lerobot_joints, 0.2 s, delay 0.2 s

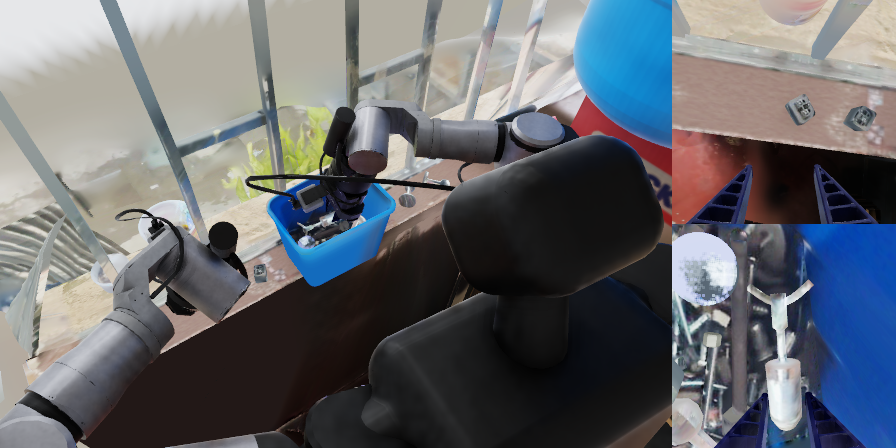R joints -95 -35 69 -71 -81 74 -124, 515 -15 88, 25 21 -95, 97 3 26, 27. L joints -80 100 -66 -130 77 63 12, 407 285 155, 53 0 -85, 26 -95 16, 44. Camera -90 274 884, 56 -28 -78, -45 -89 0
{"right_j1.pos": -95.1, "right_j2.pos": -35.2, "right_j3.pos": 69.5, "right_j4.pos": -71.0, "right_j5.pos": -81.5, "right_j6.pos": 74.1, "right_j7.pos": -123.8, "right_grip.pos": 26, "left_j1.pos": -79.8, "left_j2.pos": 100.2, "left_j3.pos": -66.1, "left_j4.pos": -130.0, "left_j5.pos": 76.6, "left_j6.pos": 63.2, "left_j7.pos": 11.8, "left_grip.pos": 42}

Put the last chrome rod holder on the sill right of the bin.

{"right_j1.pos": -104.7, "right_j2.pos": -29.2, "right_j3.pos": 68.4, "right_j4.pos": -59.8, "right_j5.pos": -86.1, "right_j6.pos": 87.4, "right_j7.pos": -107.2, "right_grip.pos": 20, "left_j1.pos": -79.8, "left_j2.pos": 100.2, "left_j3.pos": -66.1, "left_j4.pos": -130.0, "left_j5.pos": 76.6, "left_j6.pos": 63.2, "left_j7.pos": 11.8, "left_grip.pos": 42}
